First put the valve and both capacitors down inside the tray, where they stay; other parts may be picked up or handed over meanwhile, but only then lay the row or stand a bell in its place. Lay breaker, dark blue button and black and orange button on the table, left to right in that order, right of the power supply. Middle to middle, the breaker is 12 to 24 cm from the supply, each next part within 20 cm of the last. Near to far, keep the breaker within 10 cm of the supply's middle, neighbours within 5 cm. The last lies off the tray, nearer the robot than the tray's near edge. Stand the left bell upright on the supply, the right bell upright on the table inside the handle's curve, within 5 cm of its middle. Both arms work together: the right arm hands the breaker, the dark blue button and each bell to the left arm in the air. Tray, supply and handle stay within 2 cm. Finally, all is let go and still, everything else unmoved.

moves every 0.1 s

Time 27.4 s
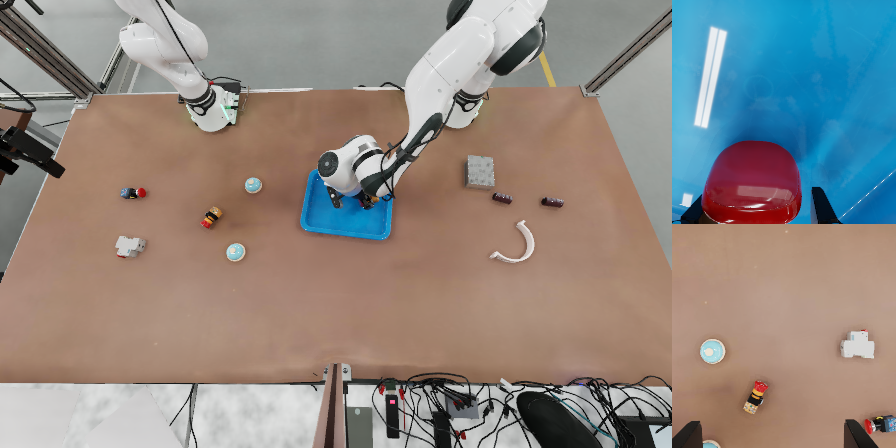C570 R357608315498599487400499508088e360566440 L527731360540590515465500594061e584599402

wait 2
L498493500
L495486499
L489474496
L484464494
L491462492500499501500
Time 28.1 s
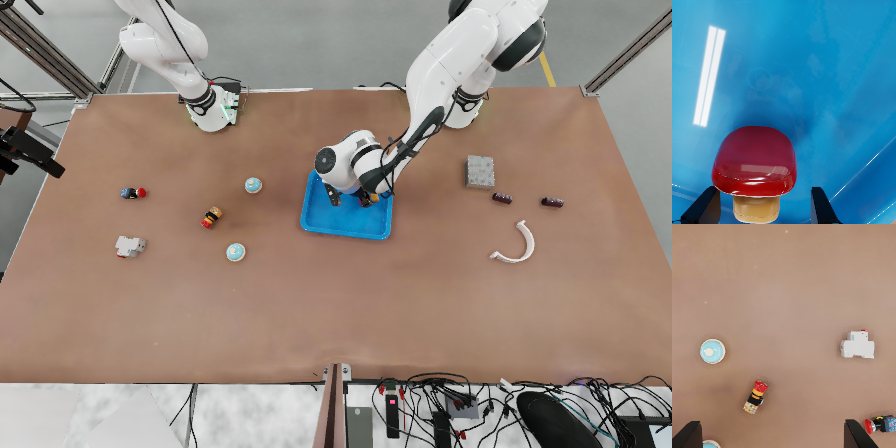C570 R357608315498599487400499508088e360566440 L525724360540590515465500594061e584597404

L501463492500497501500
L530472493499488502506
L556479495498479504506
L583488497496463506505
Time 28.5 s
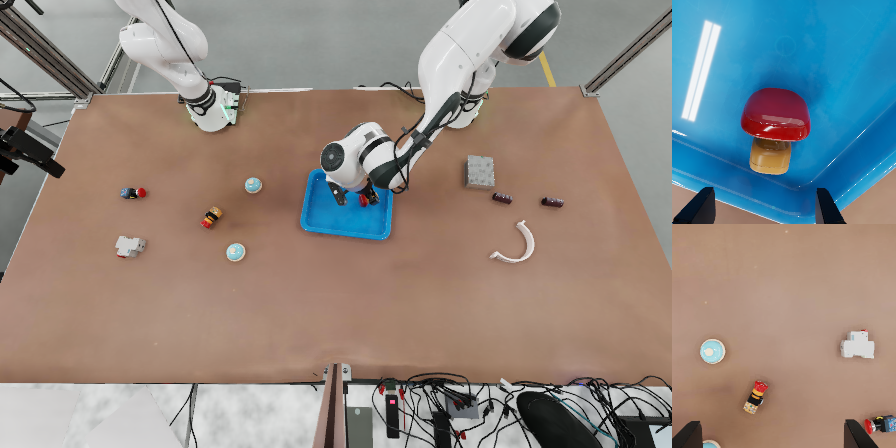C570 R357608315498599487400499508088e360566440 L531715358536591521454499589067e590590407

L599494499493451507500
L607498502491444507500
L609499506489441506500
L606500509487441504500
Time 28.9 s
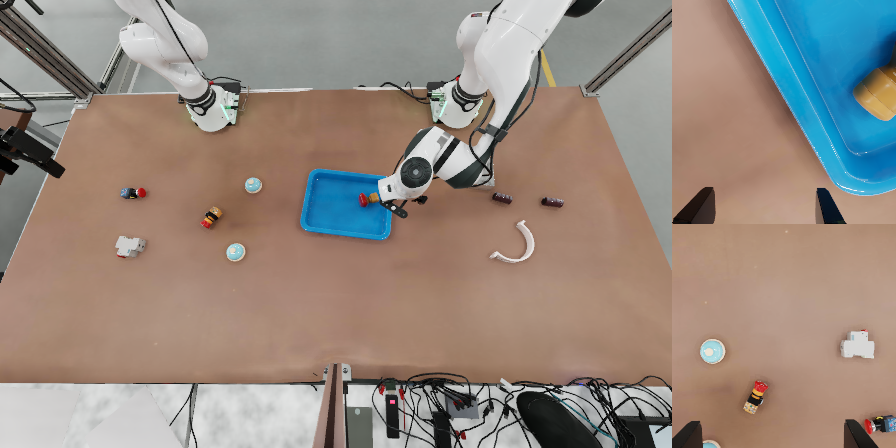C570 R357608315498599487400499508088e360566440 L562714356515594531414497550067e607577414

L602499510486441502500
L599499510486440500500
L598498509486440498500
L597498507486440496500
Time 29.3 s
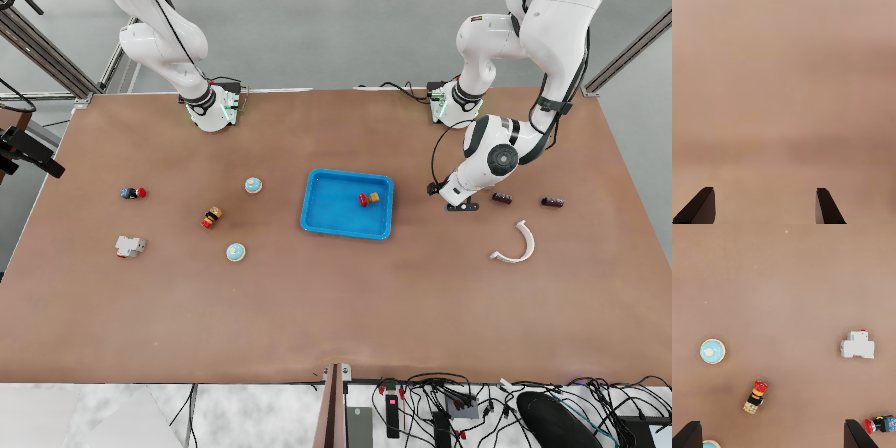C570 R357608315498599487400499508088e360566440 L593714357497597523400500490067e618569427

L597497506487441495500
L596497505488441494500
L596498503488441493500
L595501502490442492500
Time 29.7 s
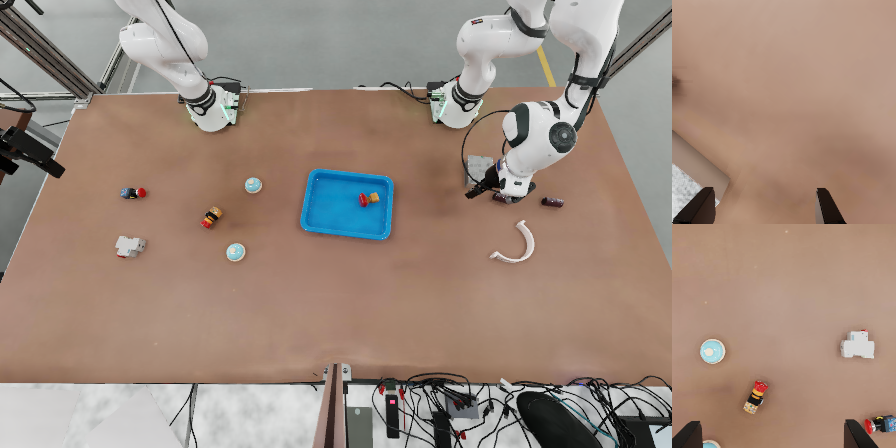C570 R357608315498599487400499508088e360566440 L624714358493599509425501434067e625565436

L594505502491444491500
L583513501494458492500
L572520500496470492500
L549525498497483494500
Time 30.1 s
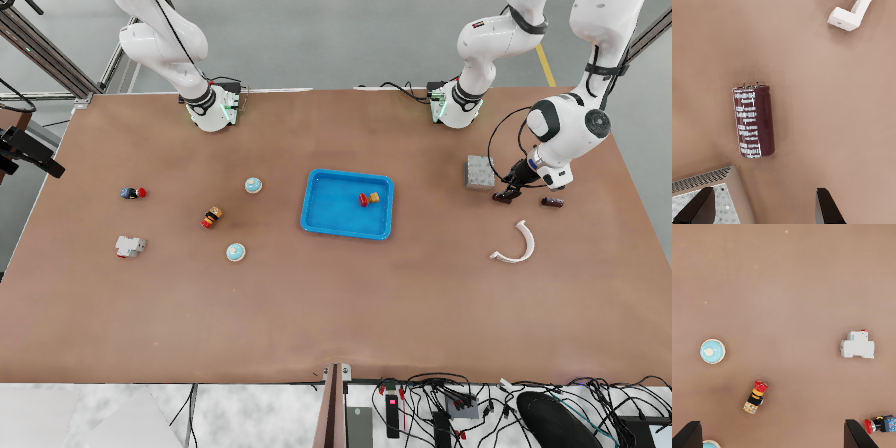C570 R357608315498599487400499508088e360566440 L648716360496600501461499408067e629565437

L531530496499491495500
L517528495500497496500
L509524495500499496500
L508516493500500497500
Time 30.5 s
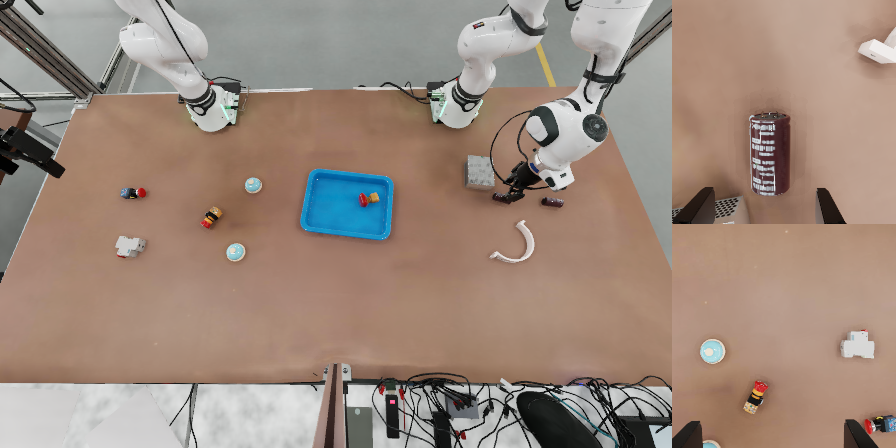C570 R357608315498599487400499508088e360566440 L653722361497600501466500406067e631567432

L507510492499500497500
L507507491499500497500
L507506491499500497500
L506506491
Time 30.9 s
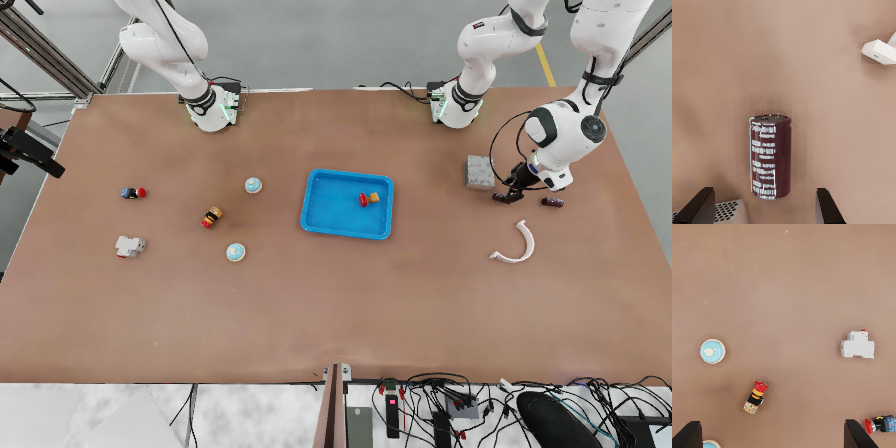C570 R357608315498599487400499508088e360566440 L653723361497600501467500406067e632567431

L506506492
L506506493
L505505494
L504503496
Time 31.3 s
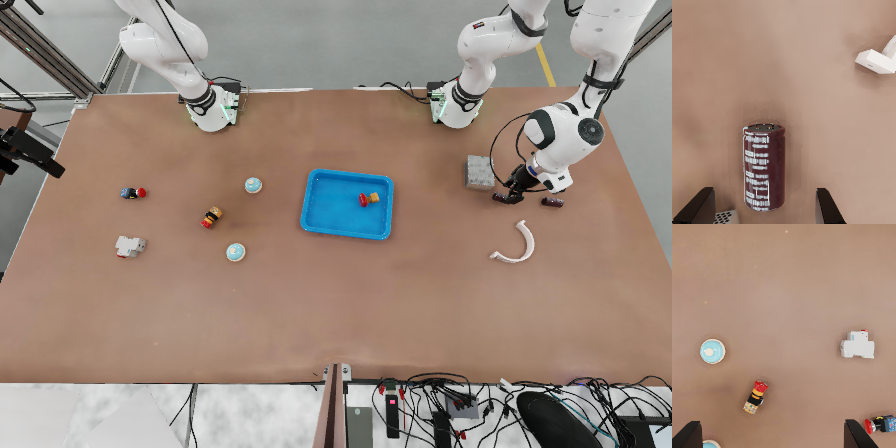C570 R357608315498599487400499508088e360566440 L654724359500600500466500406067e632568429

L502501498
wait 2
L499498501
L499498501
L499498501
L499498501
L499498501
L499498501
L499498501
L503501503
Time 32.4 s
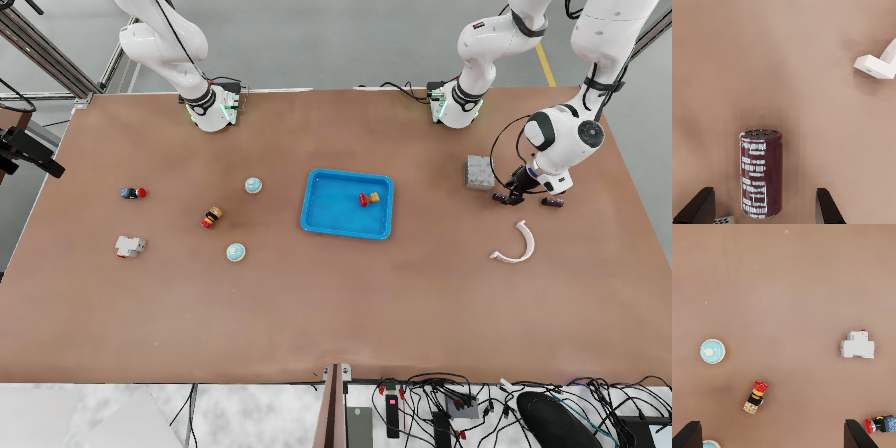C570 R357608315498599487400499508088e360566440 L654725358500600501466500406067e632568428

L508504504
L508511504
L508518505
L504524505
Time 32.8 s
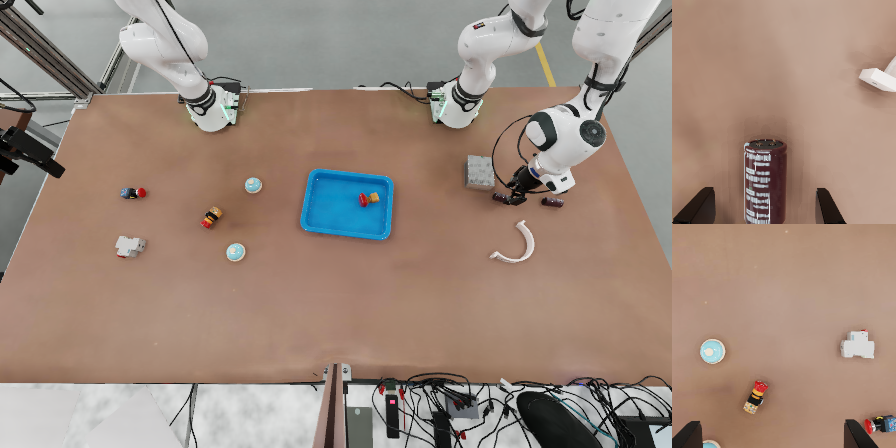C570 R357608315498599487400499508088e360566440 L657726359500600500468500405067e633569427

L502528505
L500526504
L499521503
L500514501
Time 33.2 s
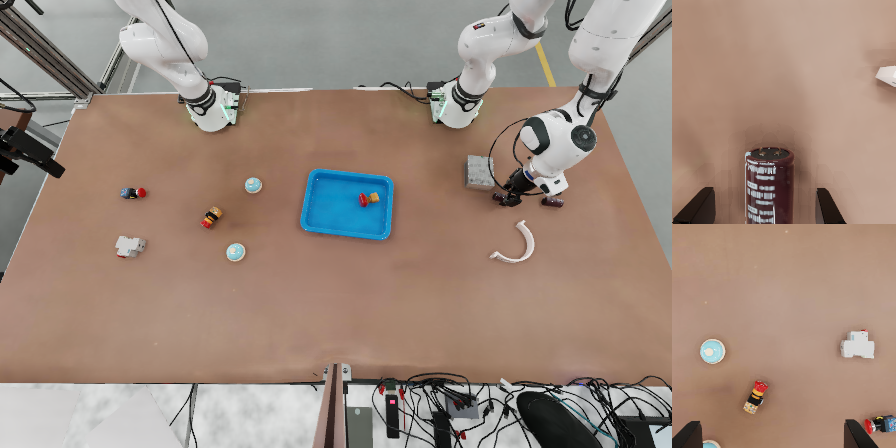C570 R357608315498599487400499508088e360566440 L657731360501600500467500405067e634571422

L500509500
L501506499
L501505499
L501504499500501501460
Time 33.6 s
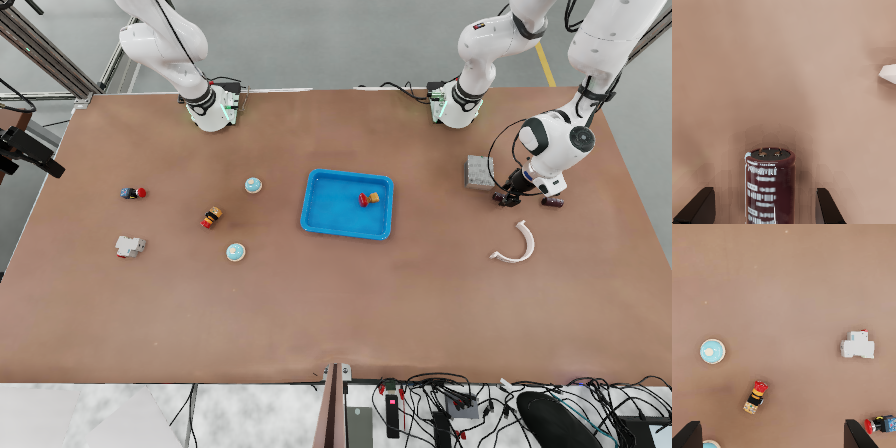C570 R357608315498599487400499508088e360566440 L657732360501600500467501406066e635571421

L501503499500501501460
L501503499500500501460
L500502499500500501460
L500496499500500501468
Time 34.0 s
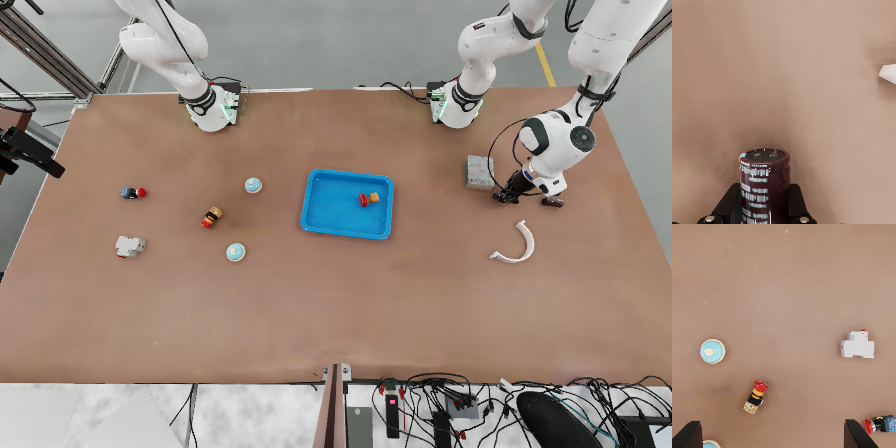C570 R357608315498599487400499508088e360566440 L657732360501600500466500406032e635571422

L500489499500500501469
L500474499500500501469
L499460500500500501469
L488449502
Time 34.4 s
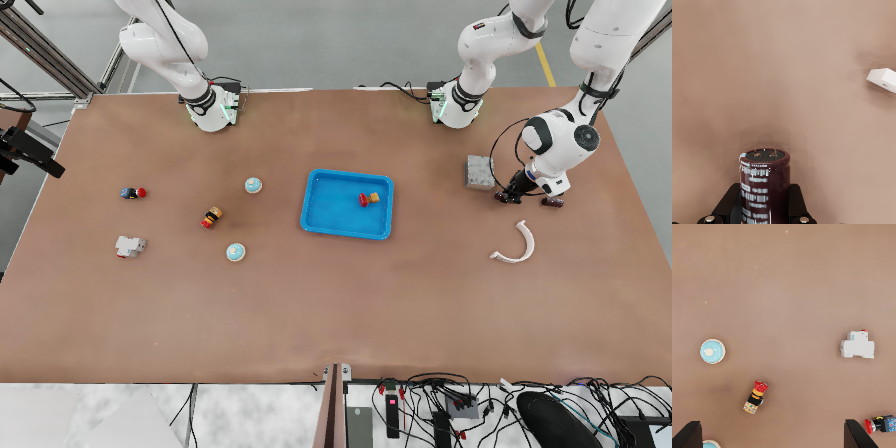C570 R357608315498599487400499508088e360566440 L657728358500600500466500406032e634570425

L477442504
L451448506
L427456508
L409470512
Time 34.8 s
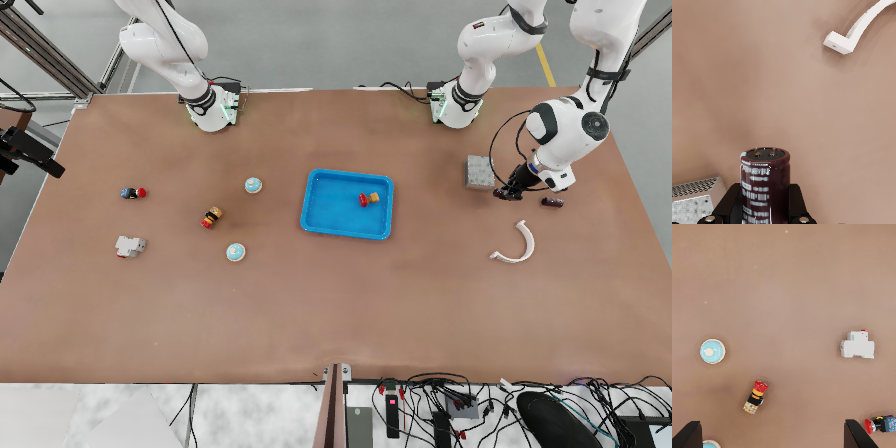C570 R357608315498599487400499508088e360566440 L648716356499600499466499406032e629566436

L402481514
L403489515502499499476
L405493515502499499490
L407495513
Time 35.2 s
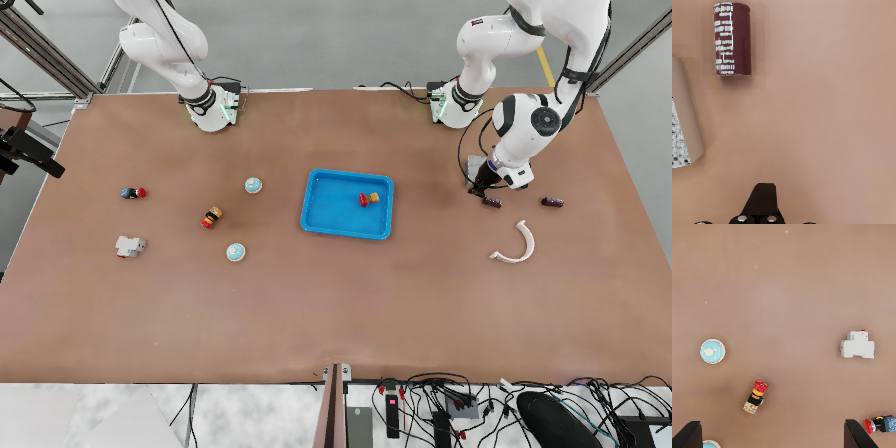C570 R357608315498599487400499508088e360566440 L614713357499600499465499406001e623564441

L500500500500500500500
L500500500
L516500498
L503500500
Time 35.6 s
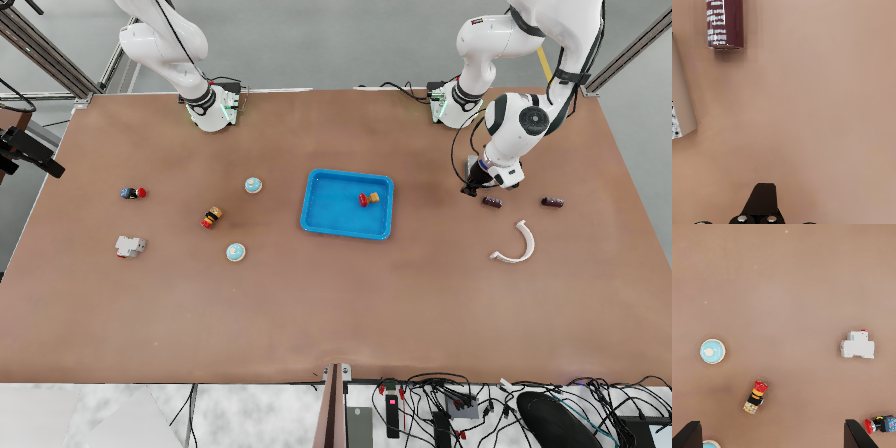C570 R357608315498599487400499508088e360566440 L611713357500600499466499406001e622564441

L496500501
L496500501
L504501501500501500540
L511501500500501500540
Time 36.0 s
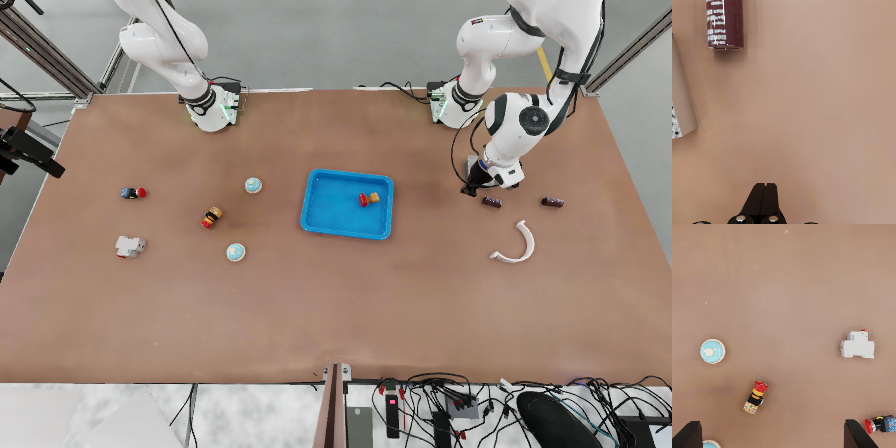C570 R357608315498599487400499508088e360566440 L611713357500600499466499406009e622564441

L533502498500500500540
L554503496501499500540
L575508495501498500539
L587513495501497499526
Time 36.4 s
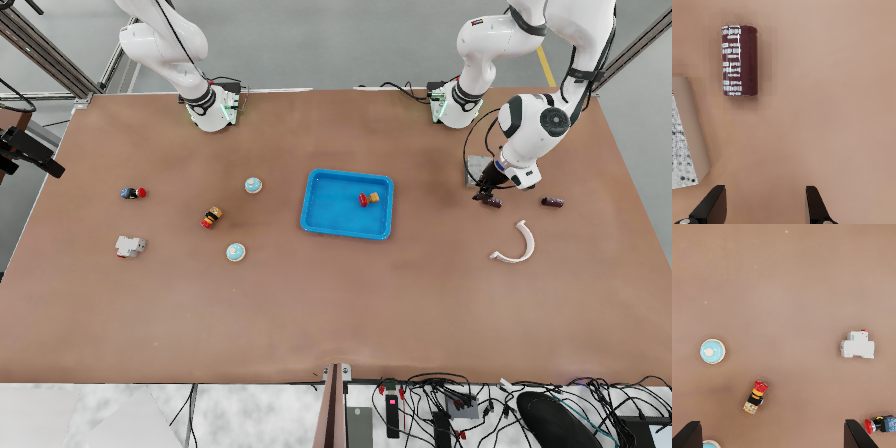C570 R357608315498599487400499508088e360566440 L625713356499600499467499406060e624564440

L580521495501497499513
L568528494
L545531493
L528532493
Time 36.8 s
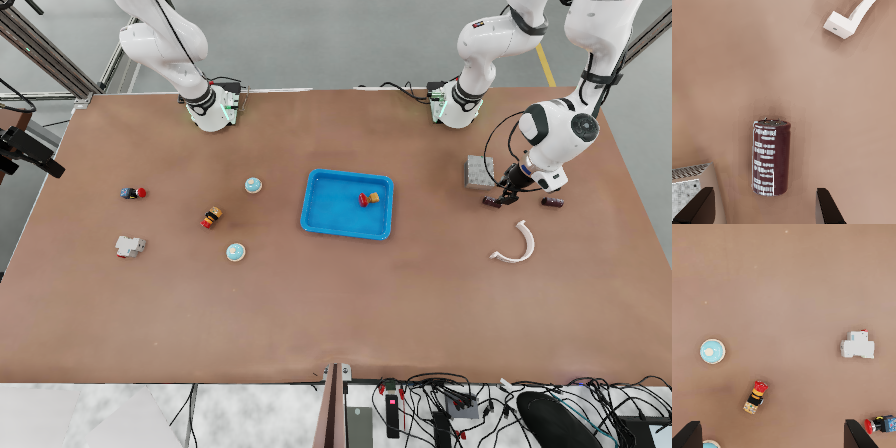C570 R357608315498599487400499508088e360566440 L645719356499600499470498405067e629566434

L514525494
L508518495
L506510497
L506504497
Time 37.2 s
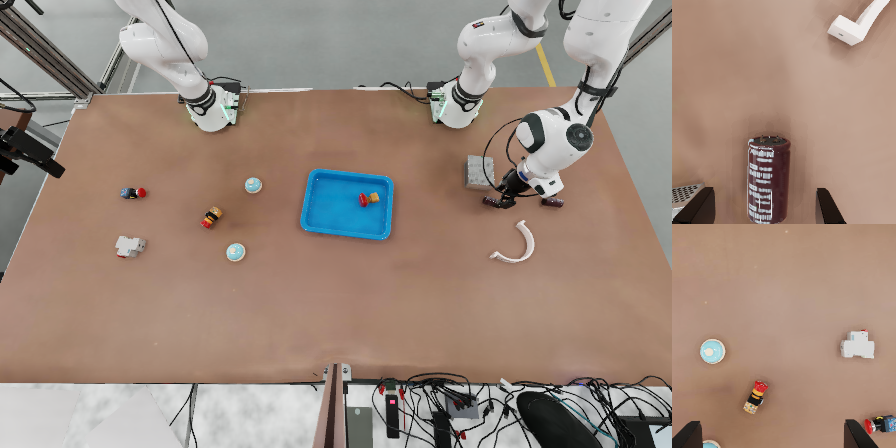C570 R357608315498599487400499508088e360566440 L646725355499600500470499405067e630568427

L506502498
L506501498
L505501499
L505501499
L505501499
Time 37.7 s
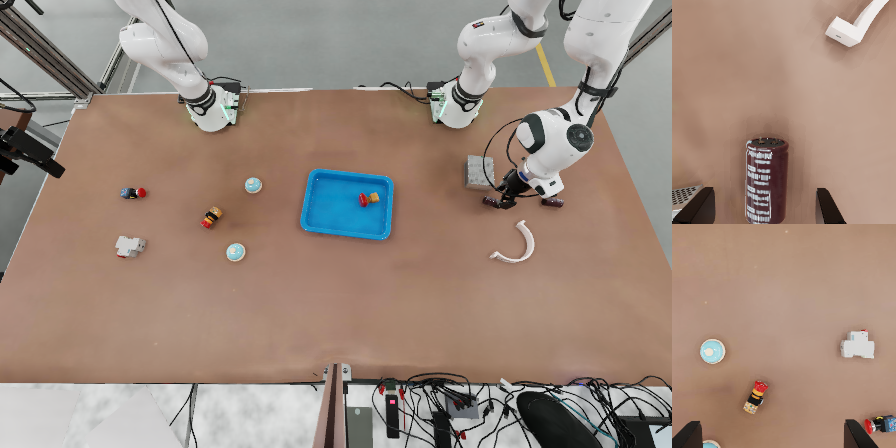C570 R357608315498599487400499508088e360566440 L646725355499600499469499405067e631569427

L505502500
L504502500
L502501500
hold
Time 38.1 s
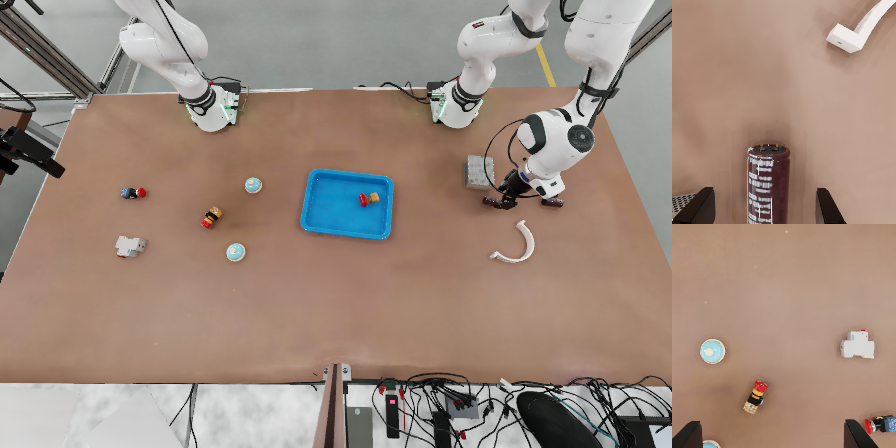C570 R357608315498599487400499508088e360566440 L647725354500600500469500405067e631569426

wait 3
L502504501501501500500
L505508501501503500500
L505514500501503500500
L504519499
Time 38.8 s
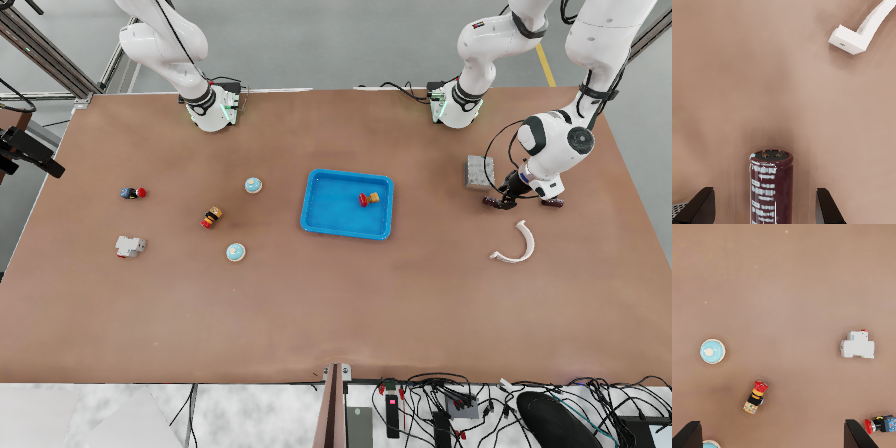C570 R357608315498599487400499508088e360566440 L649727355500600501467501406067e632570424

L502521498
L501522498
L500518498
L500513498
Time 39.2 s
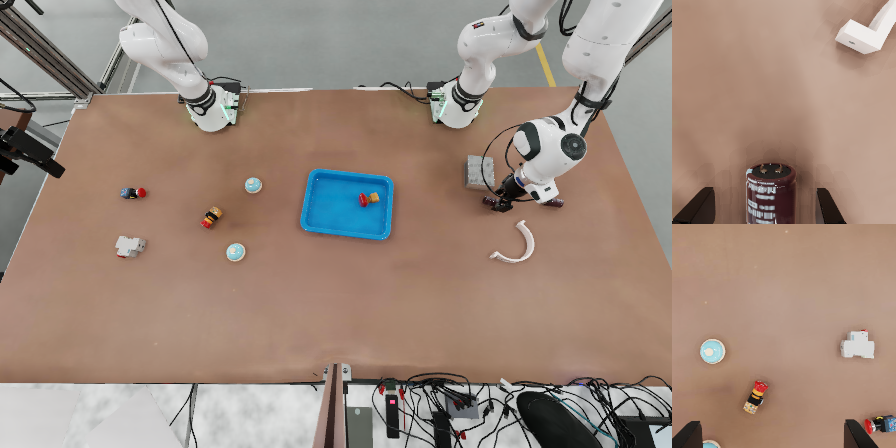C570 R357608315498599487400499508088e360566440 L649733355500600501466501406067e633572419

L499507498
L499502498
L499500498
L499499498
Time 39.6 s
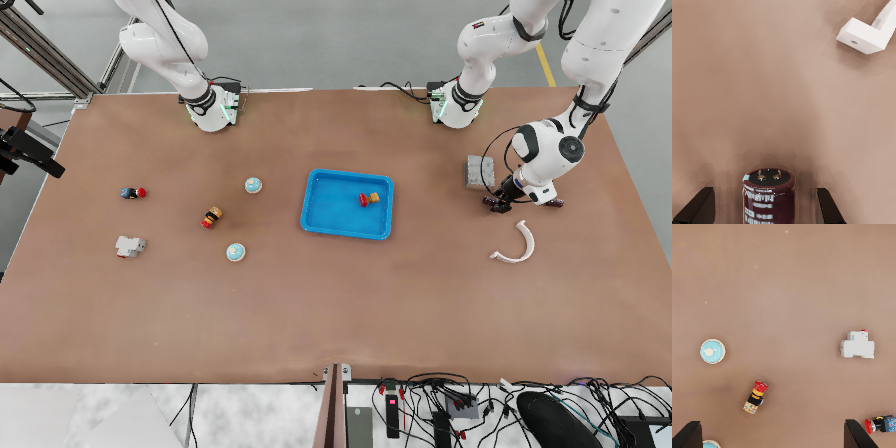C570 R357608315498599487400499508088e360566440 L649734355500600501466501406067e633573418

L499498499499500500460
L499497499499500500460
L499497500499500501460
L498497500499500501460
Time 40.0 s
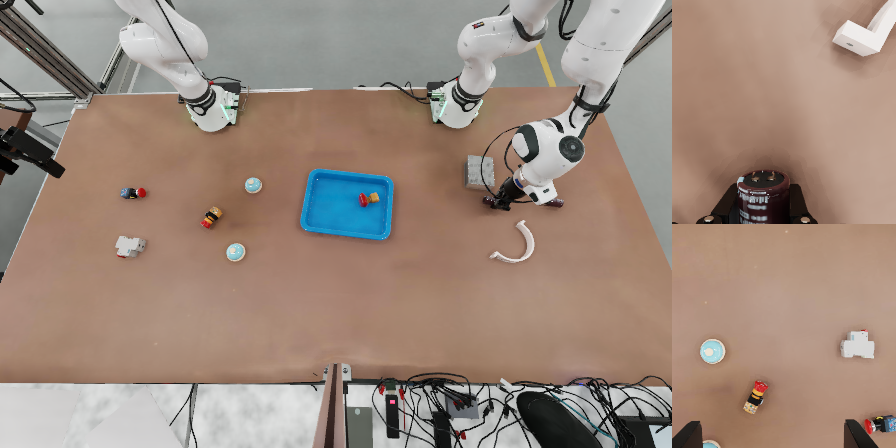C570 R357608315498599487400499508088e360566440 L649734354500600501465501406033e633573418

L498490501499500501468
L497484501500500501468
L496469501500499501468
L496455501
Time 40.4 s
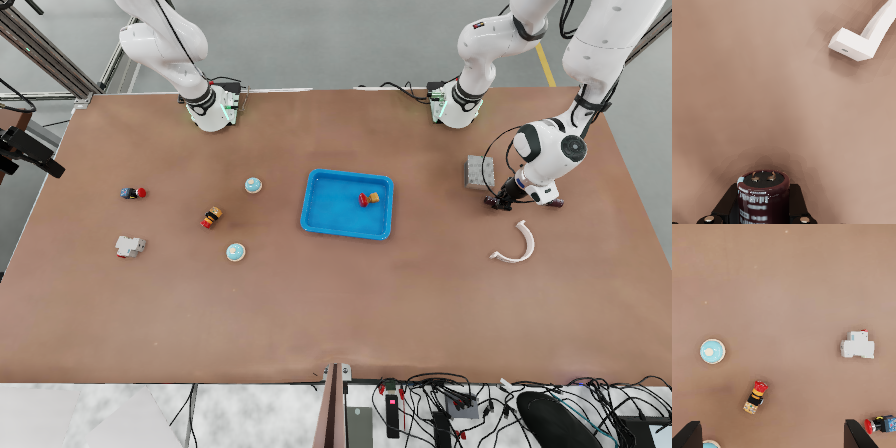C570 R357608315498599487400499508088e360566440 L650732353500600500465501406033e633572420

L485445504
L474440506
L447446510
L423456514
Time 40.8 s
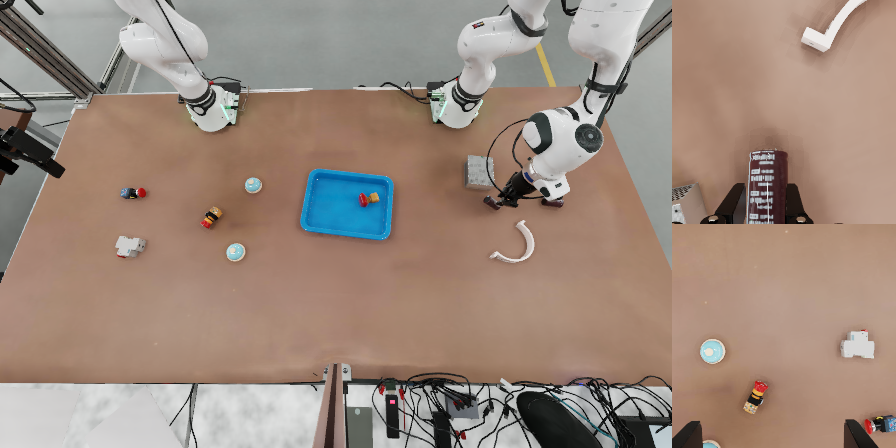C570 R357608315498599487400499508088e360566440 L643718351500600500465500406025e629567430

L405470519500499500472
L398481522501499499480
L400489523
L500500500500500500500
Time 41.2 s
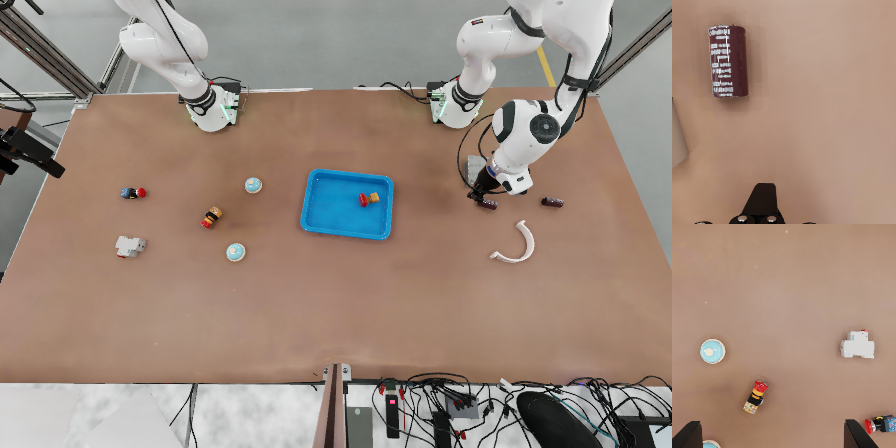C570 R357608315498599487400499508088e360566440 L616714352500600499464499407001e623565437

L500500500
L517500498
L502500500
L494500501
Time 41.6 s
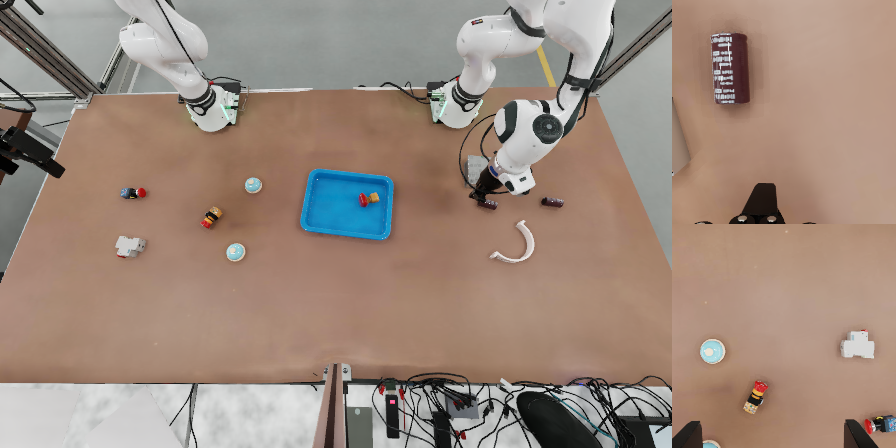C570 R357608315498599487400499508088e360566440 L618713352500600499464499407001e623565437

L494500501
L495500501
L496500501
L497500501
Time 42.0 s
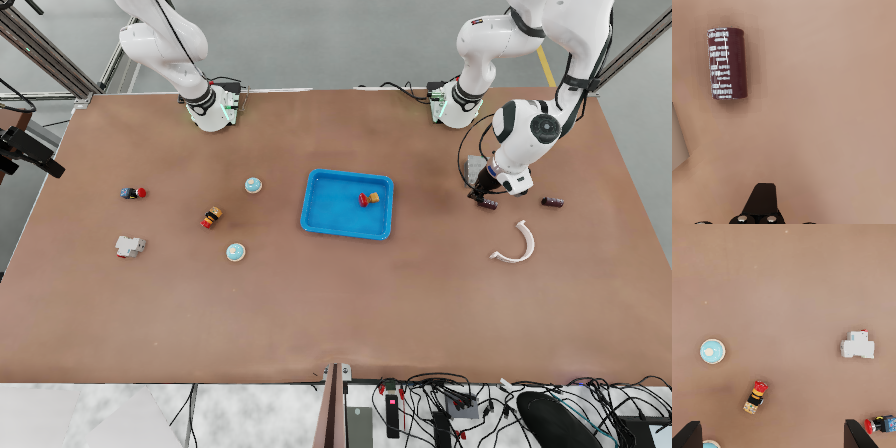C570 R357608315498599487400499508088e360566440 L616713352500600499463499407001e623565437

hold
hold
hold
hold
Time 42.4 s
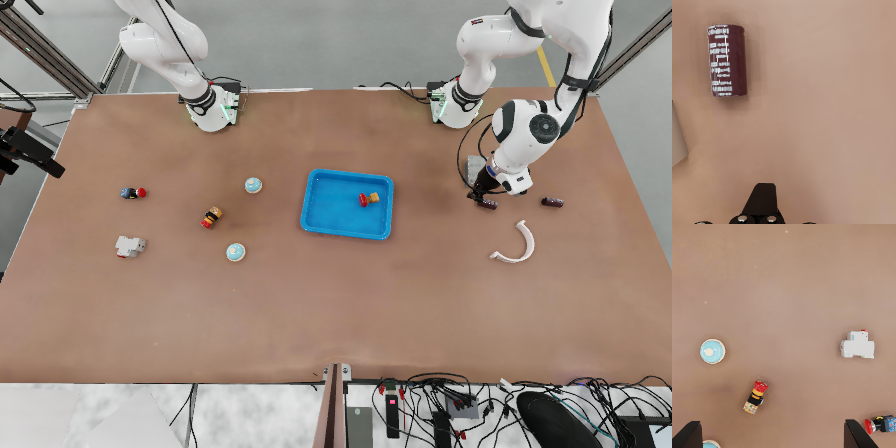C570 R357608315498599487400499508088e360566440 L616713352500600499464499407001e623565437

hold
L507501501500500500540
L513501501500500500540
L531503501500499500540
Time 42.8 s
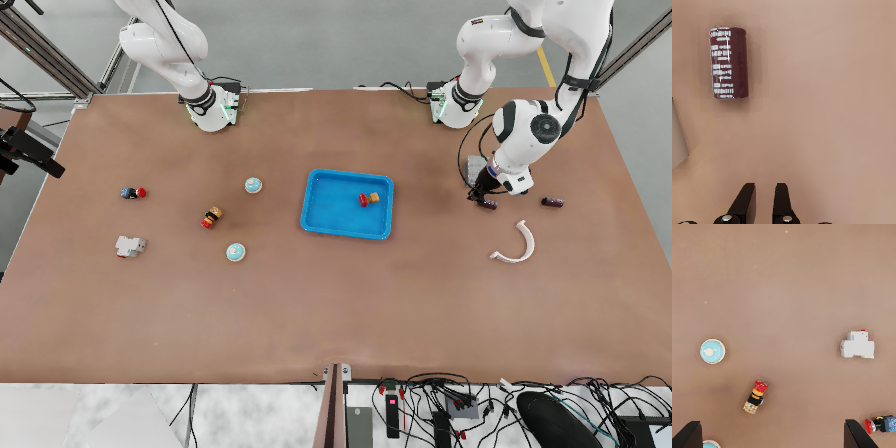C570 R357608315498599487400499508088e360566440 L617713352500600499465499406016e623565437

L546505502501499500540
L557510503501500500531
L561515504501500500519
L552521504500500500506
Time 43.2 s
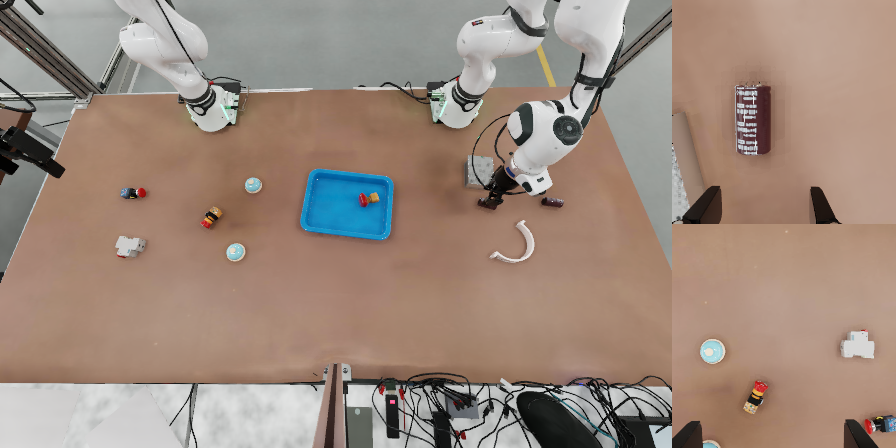C570 R357608315498599487400499508088e360566440 L632715353499600500468500405060e626566435

L542527503
L527528503
L517527502501501500500
L509520501
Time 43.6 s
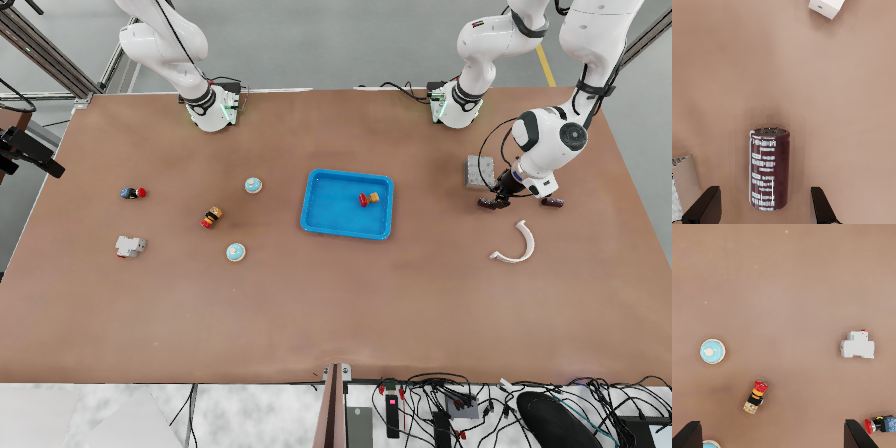C570 R357608315498599487400499508088e360566440 L640723354500600500469500405060e629568429

L506513500
L506506498
L506502497
L506500497
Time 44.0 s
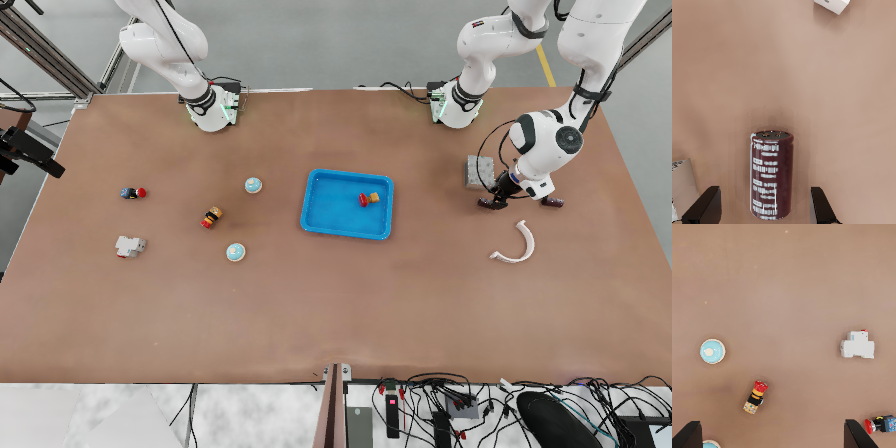C570 R357608315498599487400499508088e360566440 L640725354500600500469500405060e629569427

L506500497
L506501498
L505501499
L502502500
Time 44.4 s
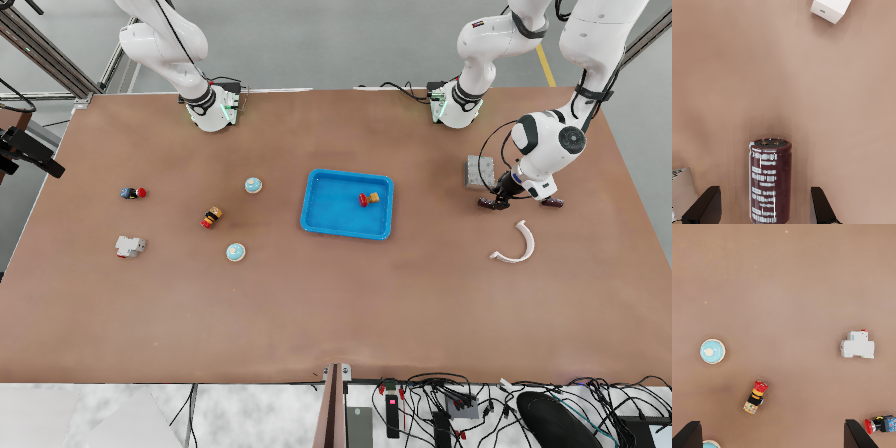C570 R357608315498599487400499508088e360566440 L642725353500600500468500405060e629569426

hold
hold
hold
hold
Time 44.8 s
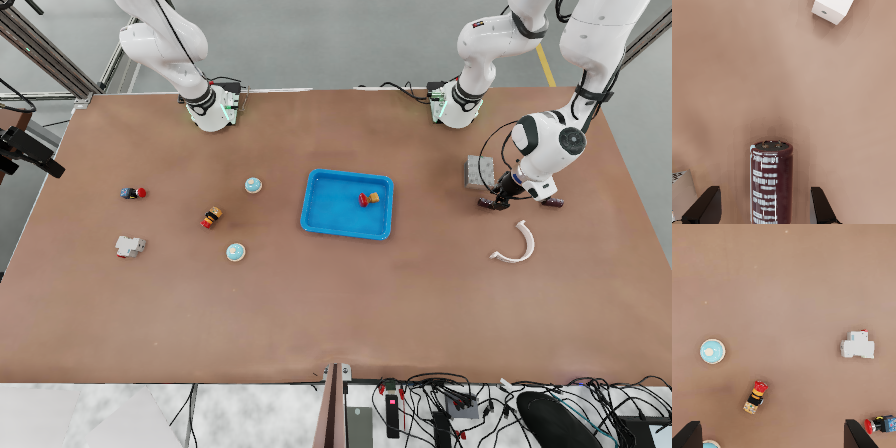C570 R357608315498599487400499508088e360566440 L642725353500600500468500405060e630569426

L498499500
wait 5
L500504501500501500500
L500509501
L500515501
L500521500
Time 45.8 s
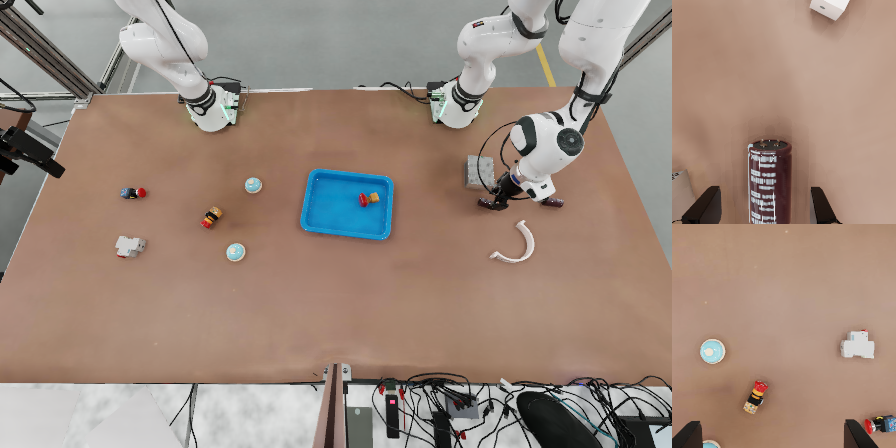C570 R357608315498599487400499508088e360566440 L641727353500600500467500406060e630570424

L500523500
L500524500
L500519499
L500514498
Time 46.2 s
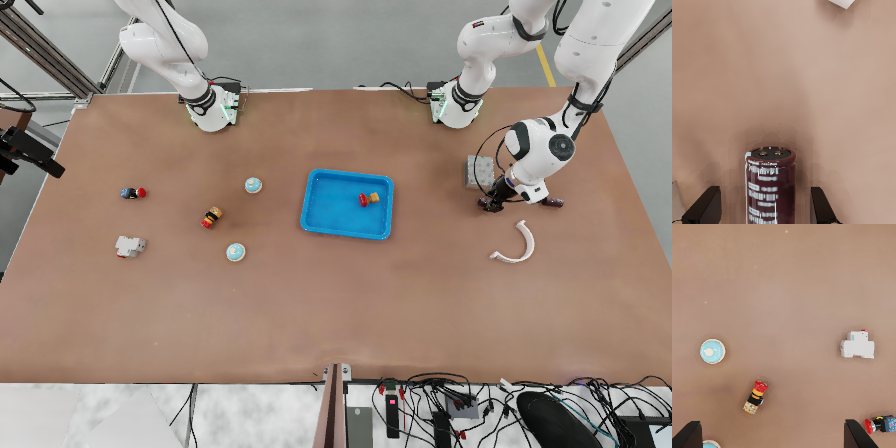C570 R357608315498599487400499508088e360566440 L641733354500600501467500406060e630572419

L500508498
L500504498
L500501498
hold
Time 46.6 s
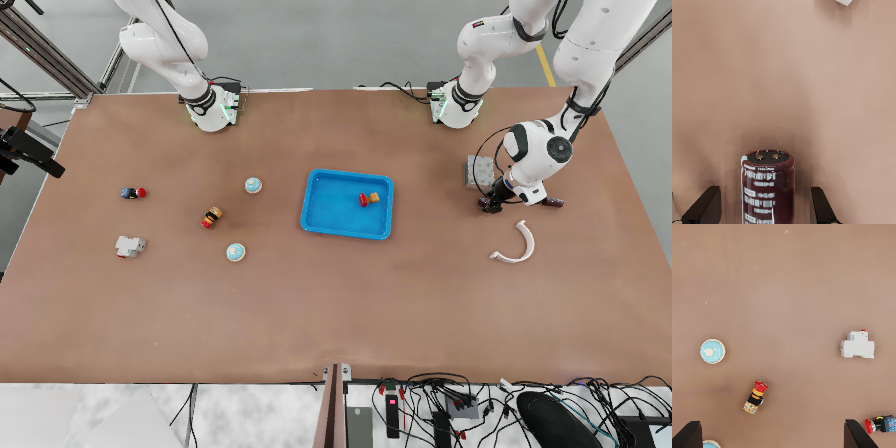C570 R357608315498599487400499508088e360566440 L641734354500600501467501406060e631573418

L500500499500501500460
L500499499500501500460
L500499499500500500460
L500499500500500500460
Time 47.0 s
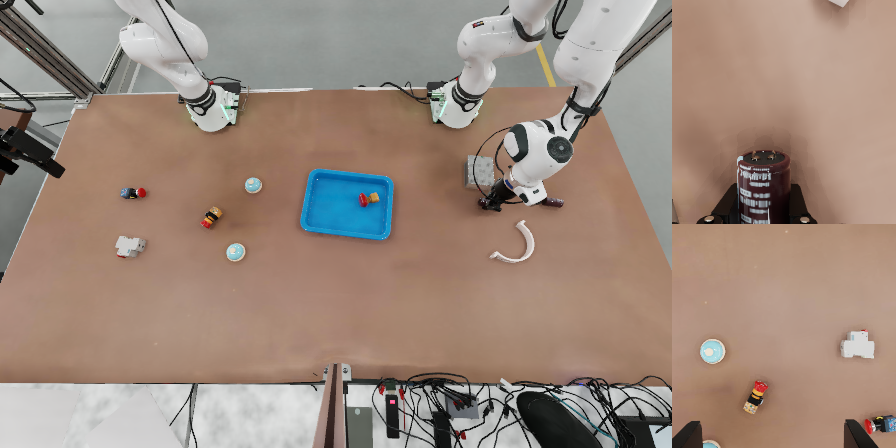C570 R357608315498599487400499508088e360566440 L641734353500600500466500406033e631573418

L500499500500500500468
L500499500500500500468
L500499500500500500468
hold
L500492500
L500485501
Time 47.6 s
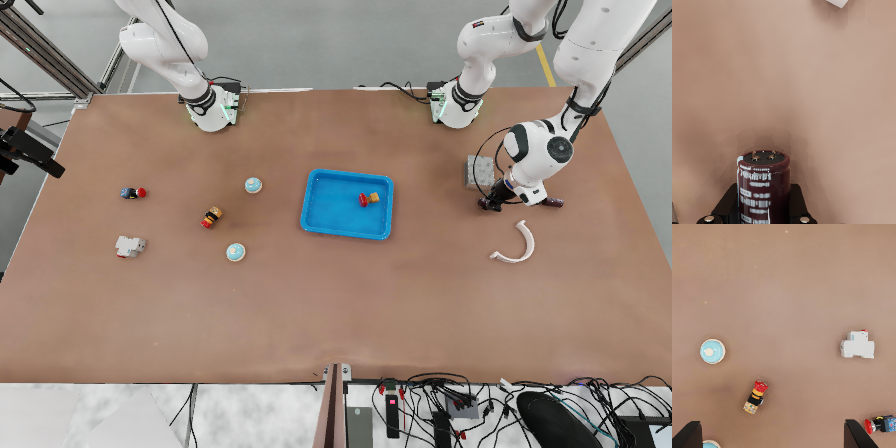C570 R357608315498599487400499508088e360566440 L641734353500600500466500406033e631573418

L500470501
L499457503
L488446505
L478440507
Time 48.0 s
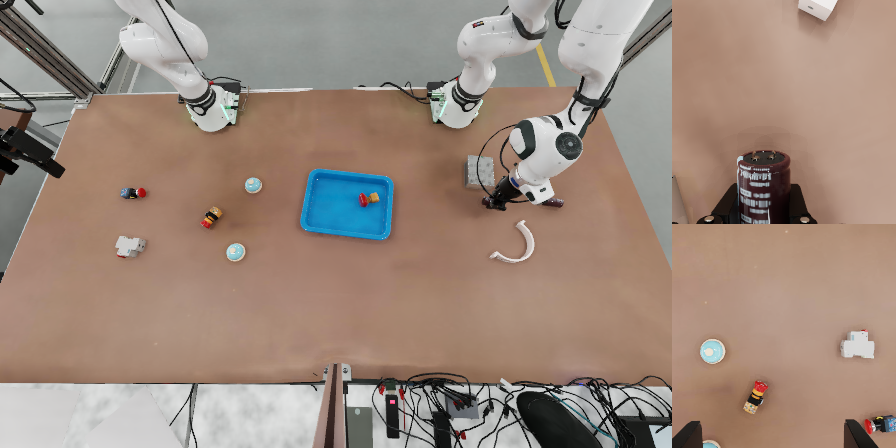C570 R357608315498599487400499508088e360566440 L641726351500600500466500406033e629570424

L451446510
L429455513
L411470517
L404482519
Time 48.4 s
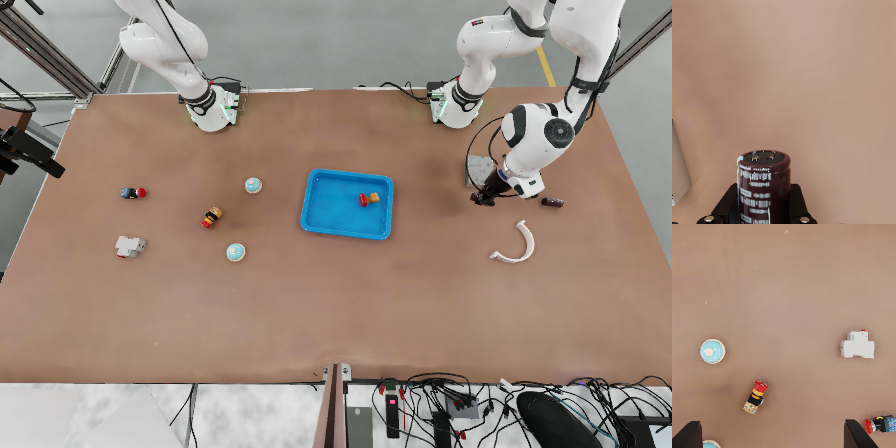C570 R357608315498599487400499508088e360566440 L620714350499600499465499406033e624566435

L405490520
L408494518
L410495516
L411495511501497499490
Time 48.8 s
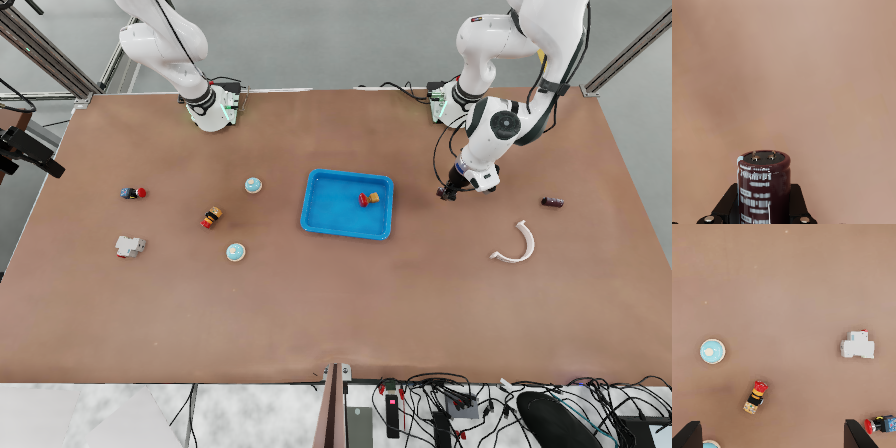C570 R357608315498599487400499508088e360566440 L594713354499600499464499407033e619565437

L410496507502498499490
L409500504502498499490
L409503502502498498490
L409505501502498497490
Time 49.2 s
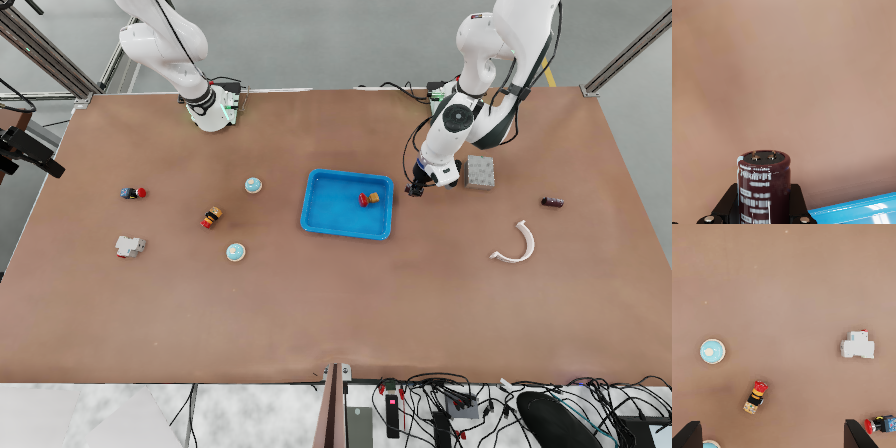C570 R357608315498599487400499508088e360566440 L561710357498600498465498406033e612567433

L409506500502499497490
L408506499502499497490
L408507498502499497490
L408508498501498497490
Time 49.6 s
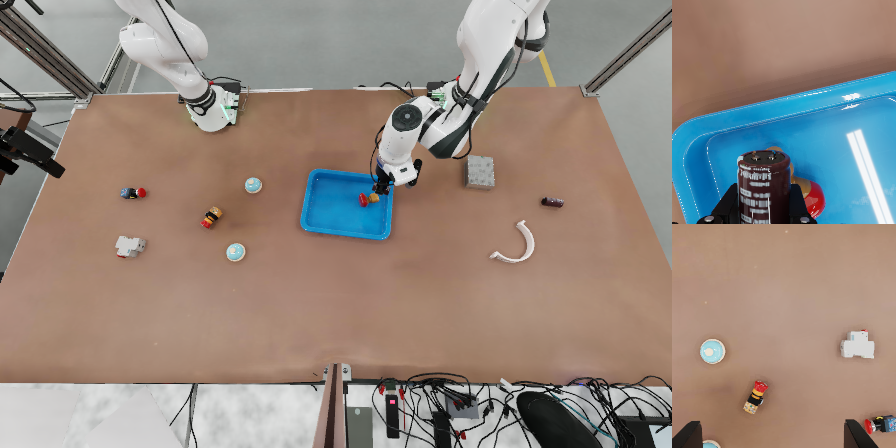C570 R357608315498599487400499508088e360566440 L532711359497600500465499406033e603573424

L410513497501498497490
L411518497500498497490
L428528495500498496490
L444537493500498496490
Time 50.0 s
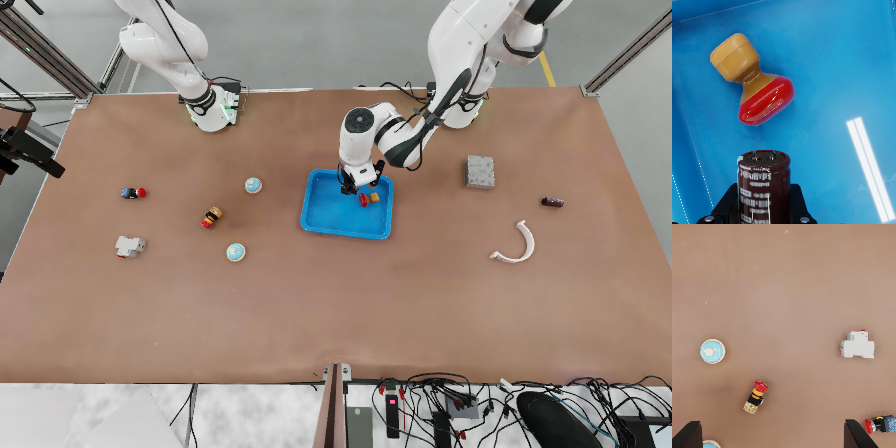C570 R357608315498599487400499508088e360566440 L506715361497600501465500406033e592583415

L468540491499498496490
L486539490499498496490
L497529490498498496490
L500520490497499497490
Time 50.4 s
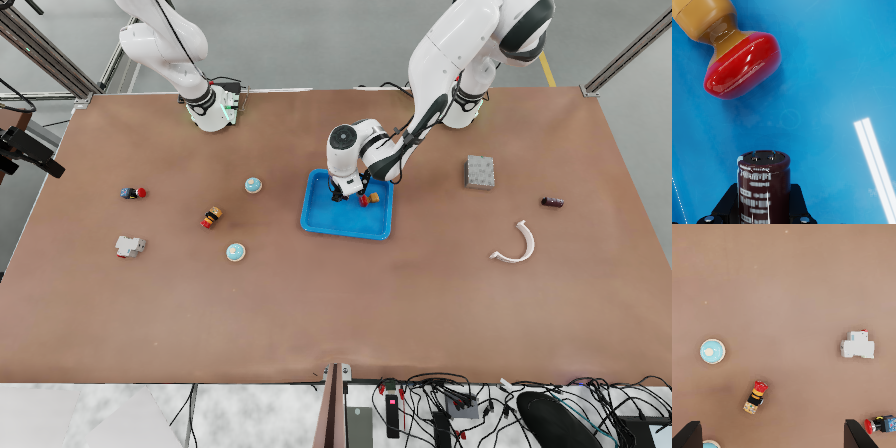C570 R357608315498599487400499508088e360566440 L500727360498600504465503406033e585591409

L500513491496499498490
L499510493496499498490
L499511495496499498490
L499512495496499498490
